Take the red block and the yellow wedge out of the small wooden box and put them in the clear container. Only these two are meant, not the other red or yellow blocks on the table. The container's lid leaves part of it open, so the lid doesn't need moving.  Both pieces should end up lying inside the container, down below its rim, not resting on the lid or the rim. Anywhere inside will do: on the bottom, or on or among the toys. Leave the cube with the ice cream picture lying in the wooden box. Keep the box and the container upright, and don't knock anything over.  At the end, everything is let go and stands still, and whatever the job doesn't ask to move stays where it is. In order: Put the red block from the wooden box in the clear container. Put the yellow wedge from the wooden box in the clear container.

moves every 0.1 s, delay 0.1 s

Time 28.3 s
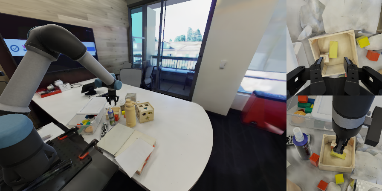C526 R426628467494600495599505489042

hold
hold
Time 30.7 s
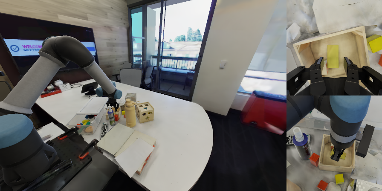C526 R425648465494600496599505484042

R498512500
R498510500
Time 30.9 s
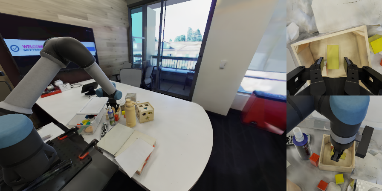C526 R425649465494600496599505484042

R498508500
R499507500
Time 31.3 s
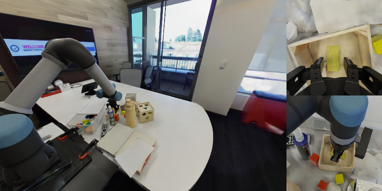C526 R425651465494600495599505484042

R499506501
R499506501
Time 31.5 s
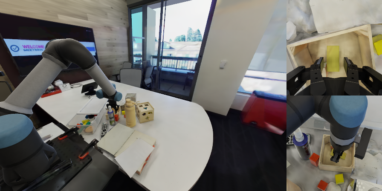C526 R425652465494600495599505484042

R499506501
R499505501
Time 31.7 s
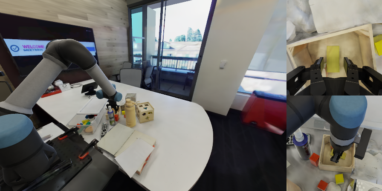C526 R425652465494600495599505484042

R500505501
R500504501
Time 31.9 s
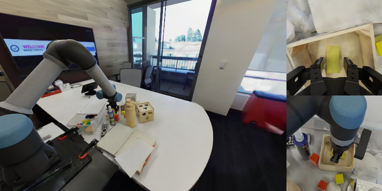C526 R425653464494600495599505484042

R500503501
R500503501
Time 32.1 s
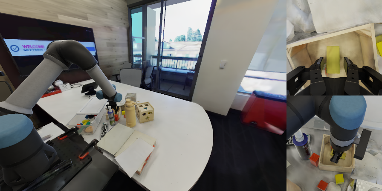C526 R424654464494600495599505484042

R500503501
R500503501
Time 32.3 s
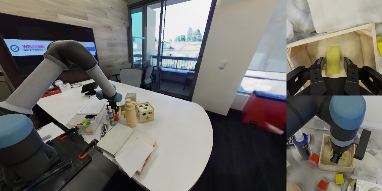C526 R424654464494600495599505484042

R500503501
R500503501
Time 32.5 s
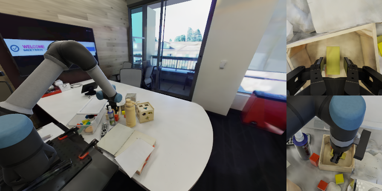C526 R424655464494600495599505484042

R500504501
R500503501
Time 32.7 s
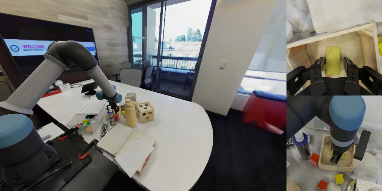C526 R424655464494600495599505484042

R500502501
hold
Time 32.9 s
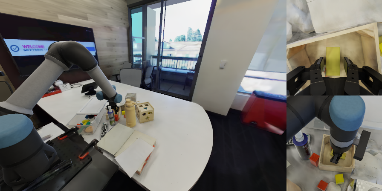C526 R424655464494600495599505484042

hold
hold
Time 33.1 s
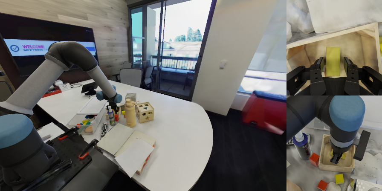C526 R424656464494600496599505484042

hold
R500499501500500500460
R500500500500500500460
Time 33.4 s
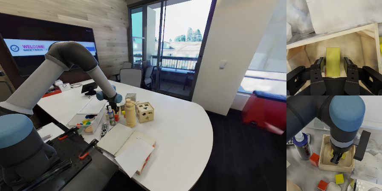C526 R424656465494600496599505484042

R500500500500500500460
hold
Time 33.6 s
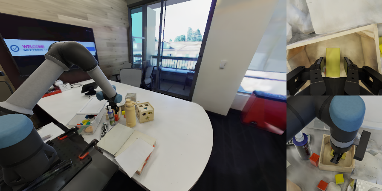C526 R424656465494600496599505484038

R500500500500500500465
R499498499500500500473
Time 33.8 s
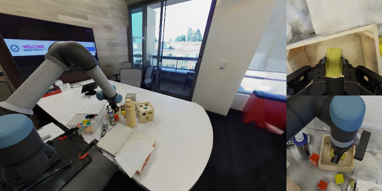C526 R424656465494600496599505484028

R499498499500500500473
R499498499500500500473
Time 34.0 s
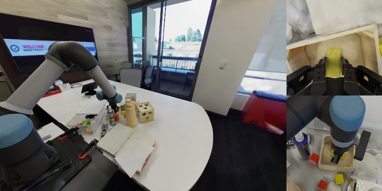C526 R424655465494600496599505484028

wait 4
R500489500
R500479501
R501460501
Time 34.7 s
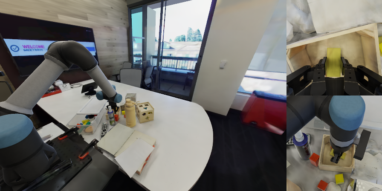C526 R424654465494600496599505484028

R502445502
R503430502
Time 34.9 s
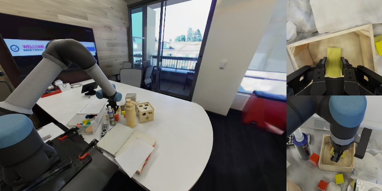C526 R424649465494600496599505484028

R503420502
R503414502
